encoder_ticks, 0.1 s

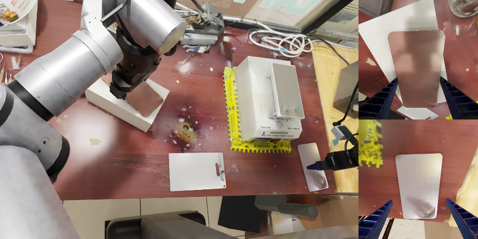R joints -26 -96 70 -101 -86 37 -79, 172 -487 41, 0 0 -100, 8 -100 0, 103. L joints -55 38 -42 -84 59 96 0, 400 149 117, 0 0 -100, 69 -72 0, 78. Camera 146 211 717, 26 -28 -93, -7 -96 27
1756,957,2840,903,1070,2469,1152,103,1417,2477,1572,1091,2721,3136,2044,78

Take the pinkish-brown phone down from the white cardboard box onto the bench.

1756,957,2840,903,1070,2469,1152,103,1415,2480,1575,1082,2725,3145,2037,69
